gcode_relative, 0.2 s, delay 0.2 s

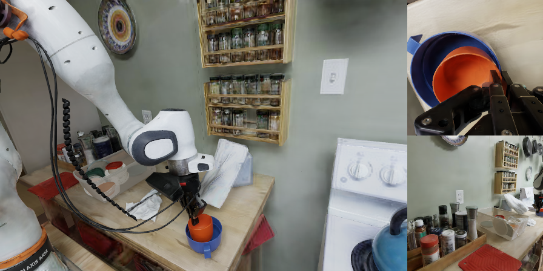R 335 -268 52, -4 -10 -99, 30 95 -11, 7. Camera -64 -598 518, 78 52 -35, 53 -85 -8

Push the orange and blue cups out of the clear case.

G91 G1 X0.0 Y0.1 Z0.5 A0.0 B0.0 C-0.1 S0.0
